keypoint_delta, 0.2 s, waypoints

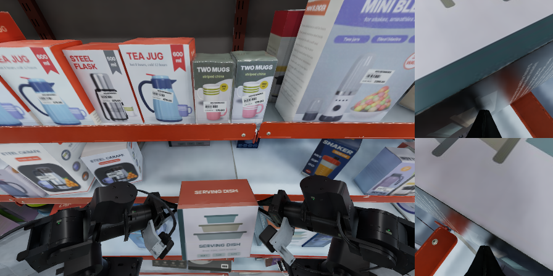R 144 444 216, -66 58 47, -54 -81 22, 0. L -98 447 212, 69 55 47, -50 83 -24, 0. Camera 883, 0 64 77, 100 1 0

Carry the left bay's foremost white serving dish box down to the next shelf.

R473506497483502468481503463 L524501500517498470519498465
